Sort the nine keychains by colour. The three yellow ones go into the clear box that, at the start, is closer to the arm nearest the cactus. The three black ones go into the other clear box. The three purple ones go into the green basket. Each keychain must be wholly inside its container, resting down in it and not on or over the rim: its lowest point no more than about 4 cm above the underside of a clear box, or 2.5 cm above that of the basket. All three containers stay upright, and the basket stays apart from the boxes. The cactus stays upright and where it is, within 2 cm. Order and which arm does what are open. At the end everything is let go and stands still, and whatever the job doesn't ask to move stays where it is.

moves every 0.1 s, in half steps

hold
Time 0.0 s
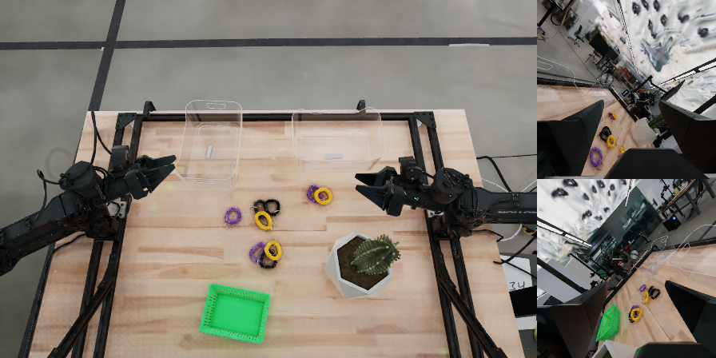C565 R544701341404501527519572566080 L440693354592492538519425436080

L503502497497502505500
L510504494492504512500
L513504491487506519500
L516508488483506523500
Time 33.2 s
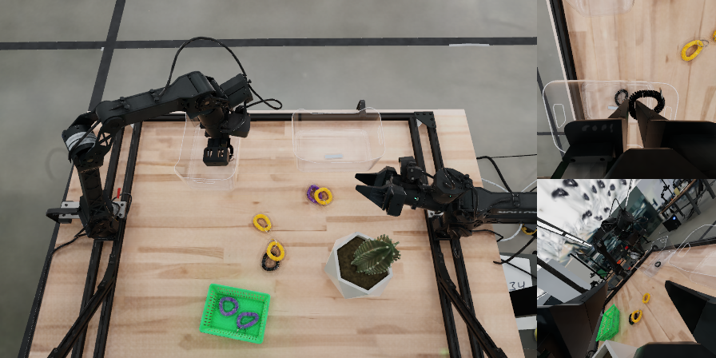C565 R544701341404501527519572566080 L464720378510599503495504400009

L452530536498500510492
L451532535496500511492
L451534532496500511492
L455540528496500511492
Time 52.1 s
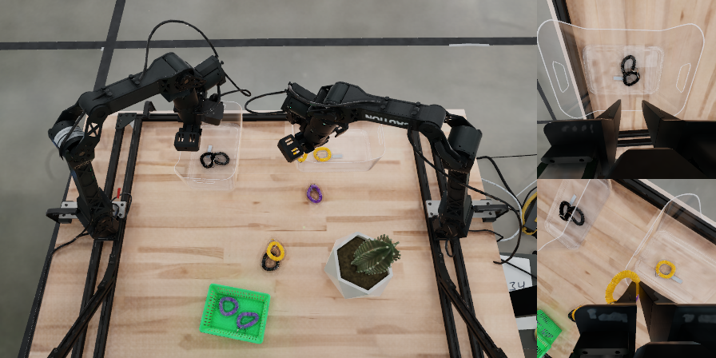C565 R518720374479597510583513554003 L445718385498600499494499400029

R540522555503516492497
R542522554503516492497
R545522551503516492497
R547522552502516490497
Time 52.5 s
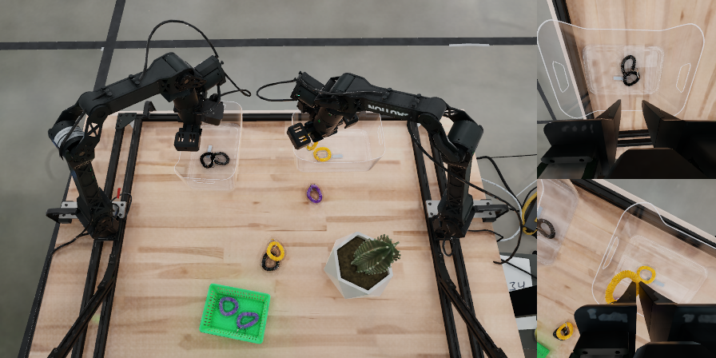C565 R528725386487598514590506543003 L445718385498600499494499400029

R549522550502516490497
R548530546502518490497
R547536542502518490497
R537546534502512493497
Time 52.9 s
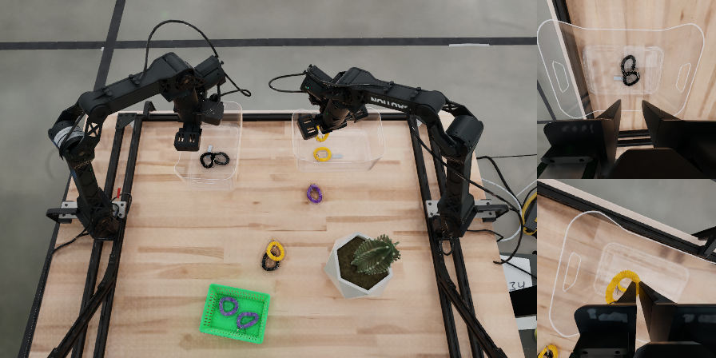C565 R537731395495599516594500533003 L445718385498600499494499400029

R528556523502506496497
R516560515
R508558509
R503548503
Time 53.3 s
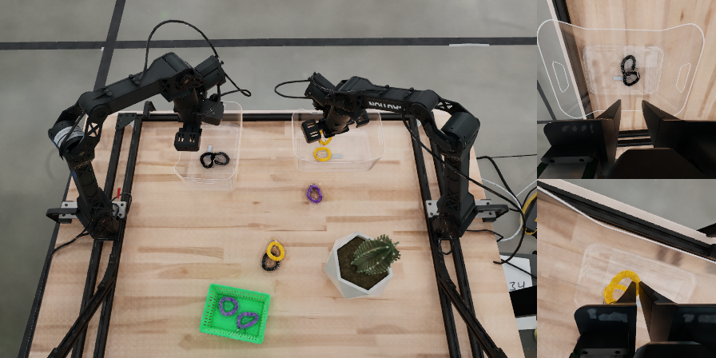C565 R540741398496598517595498531003 L445718385498600499494499400029

R500538500
R498528501
R500522500
R502512499499500498518
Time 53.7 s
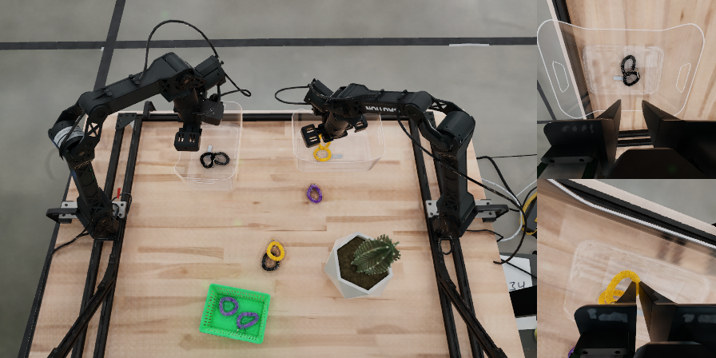C565 R540748398496598517595498531005 L445718385498600499494499400029

R500500500500500500518
R500472500500500500513
R500446500
R500410500501484502500
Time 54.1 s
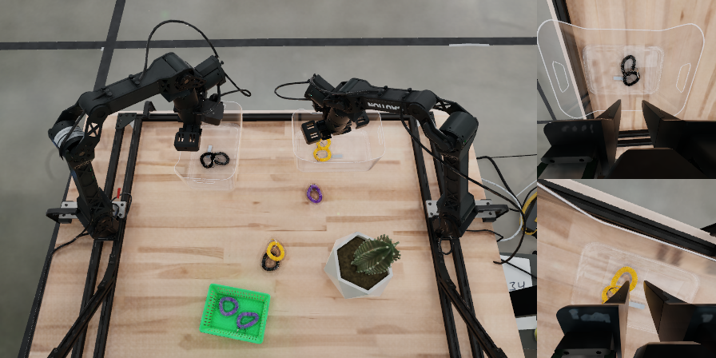C565 R540743398496598517595498531020 L445718385498600499494499400029

R503390497500468500500
R494380487503458503500
R486384472501460502500
R479394457501460502500
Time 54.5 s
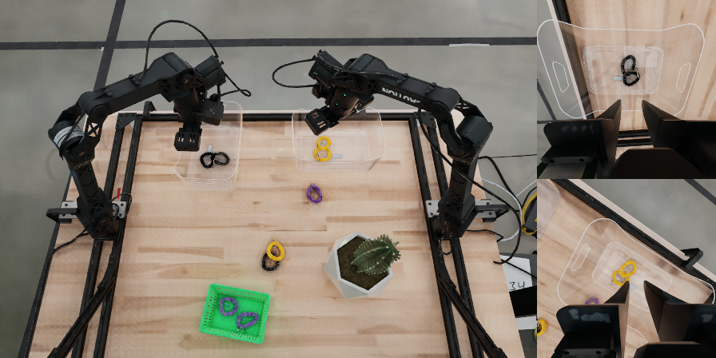C565 R538718394490598516583499556020 L445718385498600499494499400029

R474394451503460503500
R484438469501476502500
R495480488500492500500
hold
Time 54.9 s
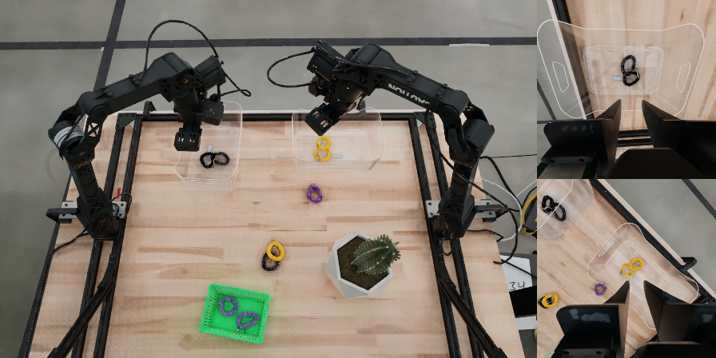C565 R535708389487598514574500567020 L445718385498600499494499400029

hold
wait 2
R485508489500490500500
R449524460501468502500
R407552414500438503500
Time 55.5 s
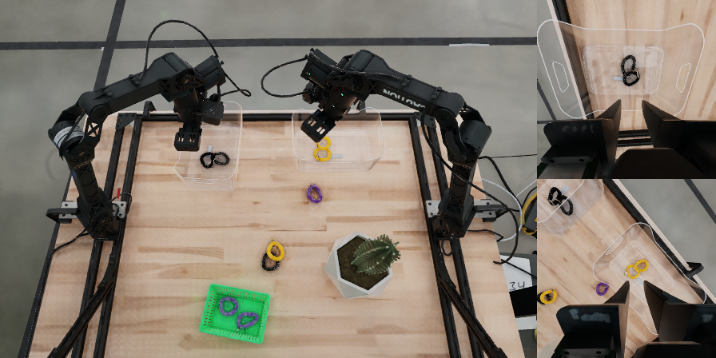C565 R529711384485598513564500577020 L445718385498600499494499400029

R379574367500414503500
R373590327501398504500
R388596298502390506500
R416594287504392507500
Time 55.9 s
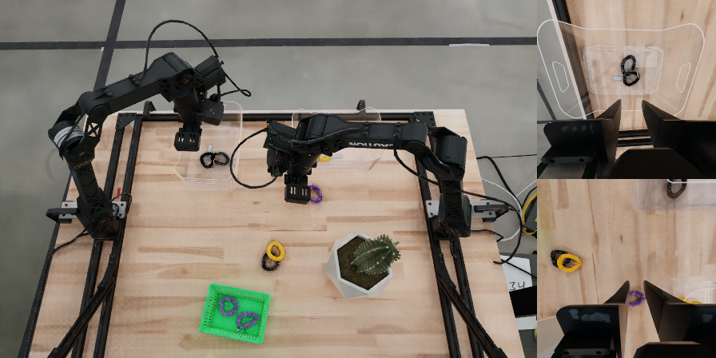C565 R506729348477597499498501600020 L445718385498600499494499400029

R446584301502404509500
R473564338501424507500
R490540400501452504500
R499516459501480502500
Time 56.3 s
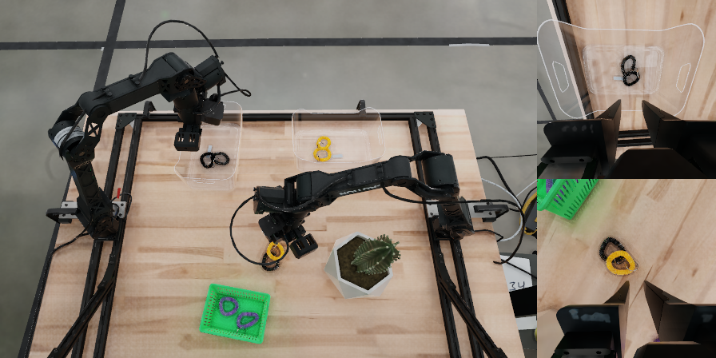C565 R501740320477597488453500588020 L445718385498600499494499400029

R499504493
hold
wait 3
R489514494500506500500
R480528489500512500500
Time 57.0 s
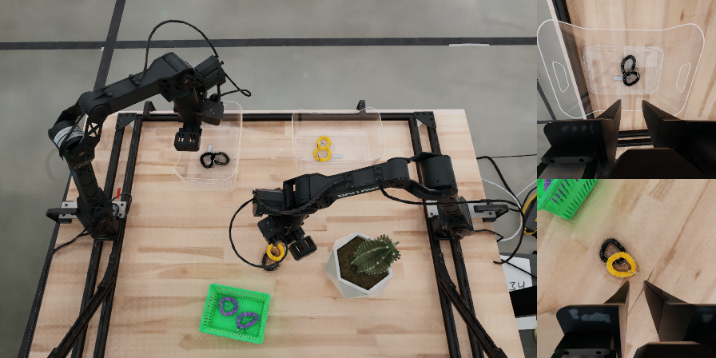C565 R500742319477597489455499589020 L445718385498600499494499400029

R474536488498514501500
R474536488498512501500
R481532493500506500500
R489530494
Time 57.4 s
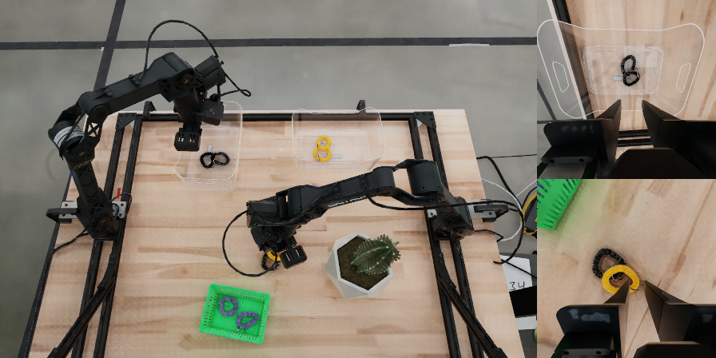C565 R496749317476597490461500592020 L445718385498600499494499400029

R492524497
R492522497
R493516498
R496514498
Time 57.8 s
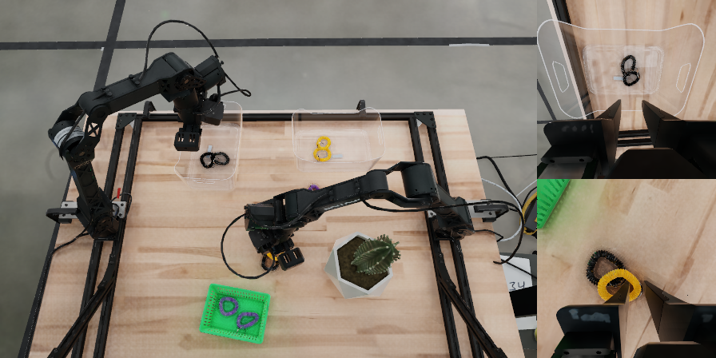C565 R494753317475596490461499592020 L445718385498600499494499400029

R500510500500500500480
R503508500499500498480
R503508500500500497489
R504508502500500497489
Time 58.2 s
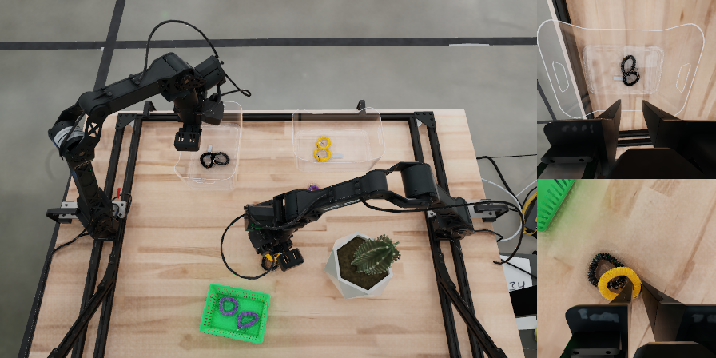C565 R494753316475596489461500592012 L445718385498600499494499400029

R503506503502500499489
R512482505
R519454507
R528424526500514506490
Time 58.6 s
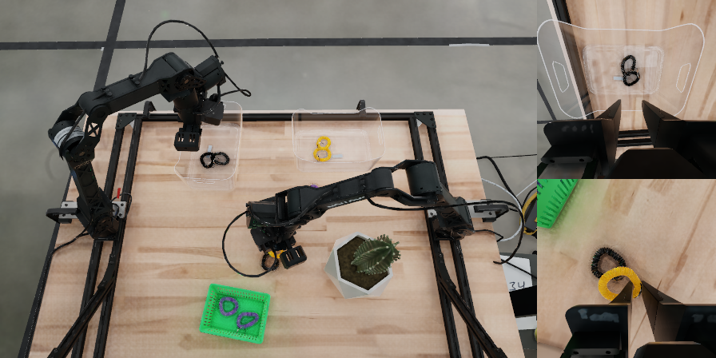C565 R496747318475596491462499592011 L445718385498600499494499400029

R535406544501528513490
R545410564499536517490
R553422573497534518490
R558432579496528517490
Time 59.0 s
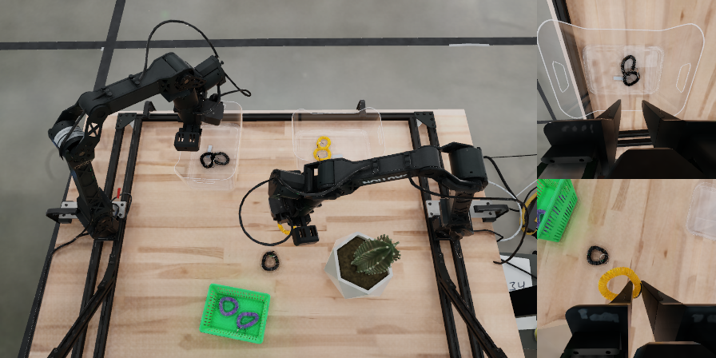C565 R504732329464593496482497598011 L445718385498600499494499400029

R557434578494526518490
R558434576493520517490
R560436578493516517490
R535460546495508510490
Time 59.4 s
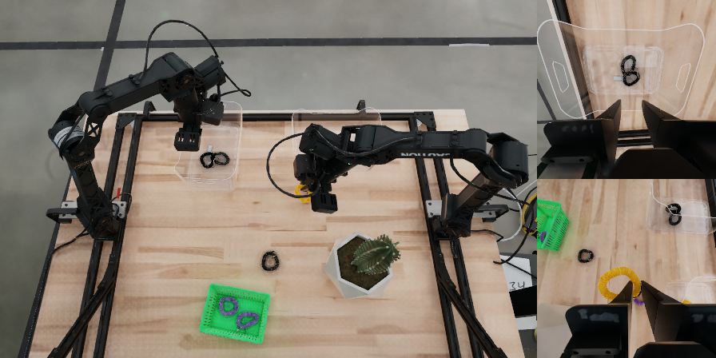C565 R515718345453588499497500600011 L445718385498600499494499400029

R512488514
hold
hold
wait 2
R508508525503502492490
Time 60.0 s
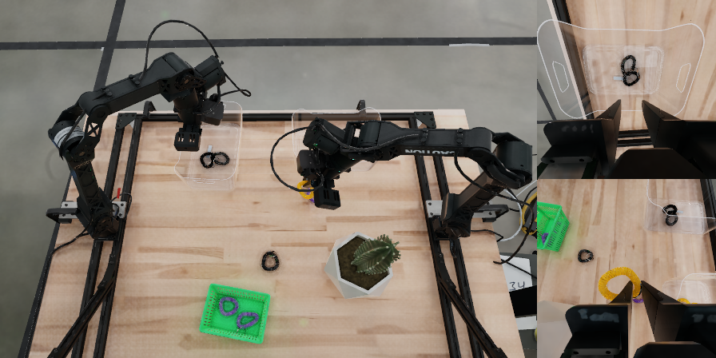C565 R516716347452588499498501600011 L445718385498600499494499400029

R518516548507504486490
R524518561508504482490
R526520560506504482490
R527518559506504482490
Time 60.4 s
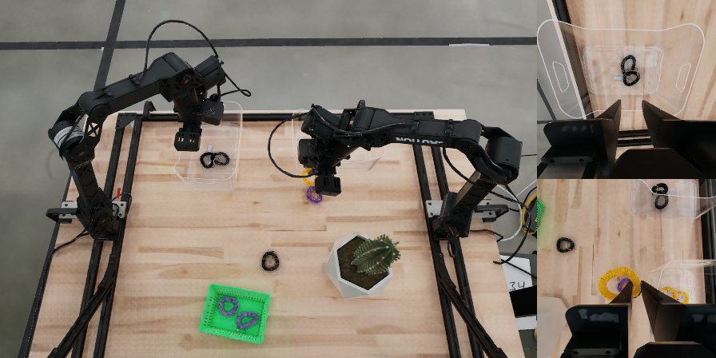C565 R521720358463593503501497600011 L445718385498600499494499400029

R530518559506504482490
R531518558503502482490
R536518556503502482490
R539518554500502482490
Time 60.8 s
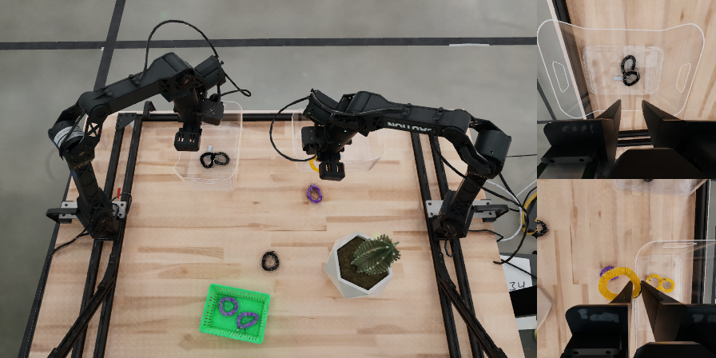C565 R528724370475597505502495600011 L445718385498600499494499400029

R539516554500502482490
R542514551500502482490
R543514550500500482490
R545514549497500481490
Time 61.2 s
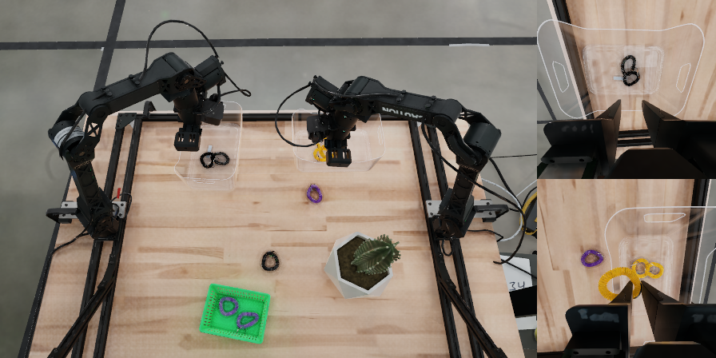C565 R537727380488599505502496600011 L445718385498600499494499400029

R546516547496500480490
R547524542493500480490
R544530539493500480490
R536544529495500485490
